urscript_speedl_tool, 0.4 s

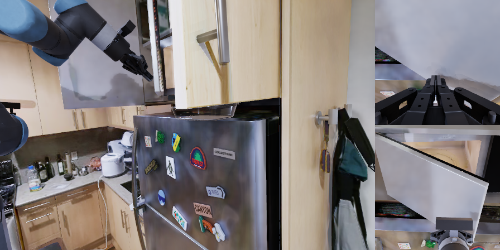R -136 -94 687, 58 63 52, 67 0 -75, 1. Camera -3, -1 13 99, 100 6 0

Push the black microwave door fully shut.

speedl(in_tool([0.031, 0.025, 0.041, 0.03, 0.10, -0.03]), a=5)
rq_move(255)
